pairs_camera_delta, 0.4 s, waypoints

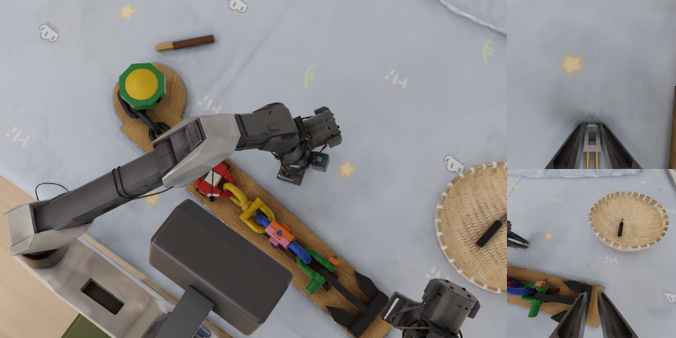R 278 239 972, 16 -11 98, 88 47 -9, 14. L 107 -3 1198, 25 26 93, -33 93 -17, 19. Camera 1190, 0 -18 -98

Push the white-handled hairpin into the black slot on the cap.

R: position x=+0 y=+0 z=+0 rotation rx=-0.1 ry=+0.0 rz=-0.1 grip=-1 | L: position x=-8 y=-1 z=-20 rotation rx=+0.1 ry=+0.0 rz=+0.0 grip=-19
